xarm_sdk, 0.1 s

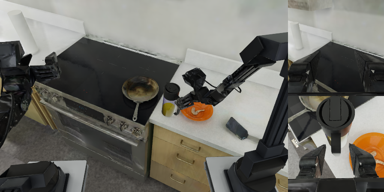R 373 -167 156, 62 36 -70, 50 -87 0, 47. L 300 315 451, 100 6 -4, 7 -100 5, 66. Camera -199 24 795, 68 -3 -73, -3 -100 1
right.set_servo_cartesian([372.8, -166.7, 155.6, -179.7, -45.7, 29.6])
right.set_gripper_position(606)
left.set_servo_cartesian([300.1, 314.8, 450.6, 132.5, -86.4, 51.2])
left.set_gripper_position(850)

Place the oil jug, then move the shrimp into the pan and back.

right.set_servo_cartesian([379.4, -160.7, 132.7, -179.5, -44.7, 29.2])
right.set_gripper_position(596)
left.set_servo_cartesian([300.2, 314.8, 450.4, 132.9, -86.4, 50.8])
